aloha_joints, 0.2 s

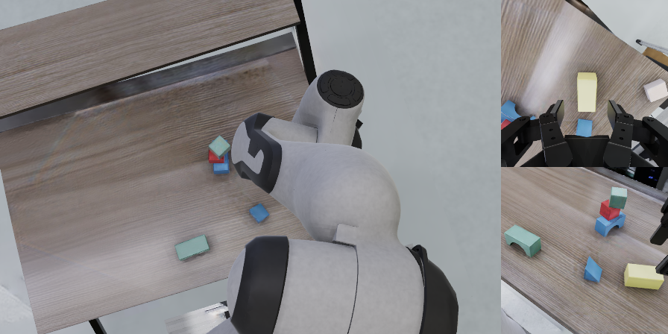R joints 7 -8 -36 -167 2 150 -16, 269 -116 82, -11 18 -98, -86 -51 1, 53. Camera 46 40 1364, 19 -6 -98, -29 -96 0
[0.123, -0.143, -0.620, -2.914, 0.038, 2.613, -0.272, 0.62]

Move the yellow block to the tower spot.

[0.162, -0.080, -0.632, -2.919, 0.137, 2.671, -0.344, 0.62]
